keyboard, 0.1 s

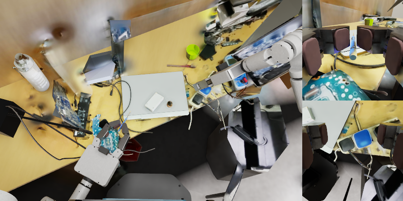R 247 1072 519, -29 93 24, 86 14 50, 101. L -132 1167 354, 45 5 89, 89 -1 -45, 13. Camera 1241, 0 93 37, 100 0 0

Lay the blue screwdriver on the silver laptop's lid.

L> d3 f1 w5 x1
